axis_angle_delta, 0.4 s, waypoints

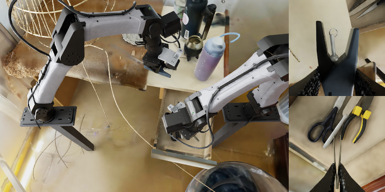R -62 -159 -13, 3 -9 -100, 59 -80 10, 9. L 188 -45 69, -7 -17 -98, -88 48 -3, 51. Camera -280 5 748, 44 1 -90, -1 -100 -2

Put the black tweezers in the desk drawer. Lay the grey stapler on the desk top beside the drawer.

right position: -3.3 -2.4 -3.7; rotation: -0.46 0.40 -0.79 2.8; gripper: 0.0
left position: 0.3 -4.2 -2.5; rotation: 0.13 -0.05 0.99 6.4; gripper: 0.9
